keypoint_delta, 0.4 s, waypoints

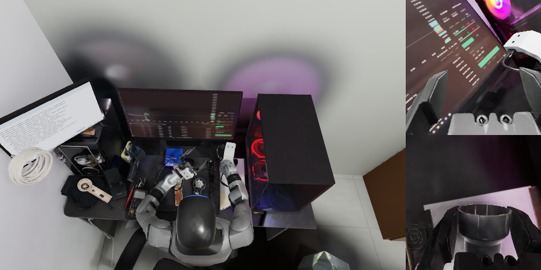R 177 1172 580, 28 74 61, 95 -14 -26, 52. L 5 1012 523, 73 -23 65, 65 53 -55, 80. Camera 1206, 2 85 53, 100 -2 0

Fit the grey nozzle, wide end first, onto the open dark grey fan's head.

R500500500540495490462506511 L500500500503502497497497502
